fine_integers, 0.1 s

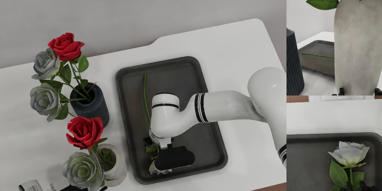R 314 -58 77, 4 -1 -100, 2 100 0, 19. L 247 141 98, 33 -84 -42, -93 -36 0, 60. Camera 97 39 1039, 37 -9 -93, -23 -97 0
31381,-5781,7723,288,31003,-79,1889,24746,14067,9765,18439,-12632,11748,6000

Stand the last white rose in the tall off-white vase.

31524,-5776,7033,260,30988,-80,1778,24719,14065,9748,18429,-12619,11761,6000
